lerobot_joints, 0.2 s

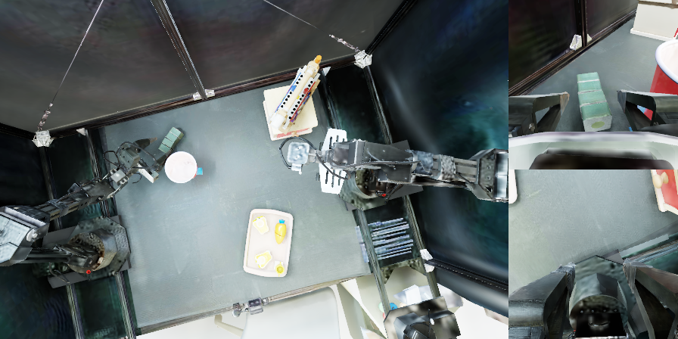R joints -23 -33 27 1 89 1, 72 -279 254, 4 10 -99, 92 -39 0, 39. L joints 53 13 61 24 -53 -6, 279 179 63, 50 -78 -38, -84 -54 0, 58. Camera 41 -83 1002, 9 -3 -100, -25 -97 0
{"right_j1.pos": -22.6, "right_j2.pos": -33.2, "right_j3.pos": 26.8, "right_j4.pos": 0.9, "right_j5.pos": 89.5, "right_j6.pos": 1.2, "right_grip.pos": 65, "left_j1.pos": 53.4, "left_j2.pos": 12.6, "left_j3.pos": 60.8, "left_j4.pos": 24.0, "left_j5.pos": -53.2, "left_j6.pos": -6.0, "left_grip.pos": 96}

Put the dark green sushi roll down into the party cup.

{"right_j1.pos": -22.6, "right_j2.pos": -33.2, "right_j3.pos": 26.8, "right_j4.pos": 0.9, "right_j5.pos": 89.5, "right_j6.pos": 1.2, "right_grip.pos": 66, "left_j1.pos": 53.4, "left_j2.pos": 14.3, "left_j3.pos": 60.6, "left_j4.pos": 23.9, "left_j5.pos": -54.5, "left_j6.pos": -5.5, "left_grip.pos": 97}
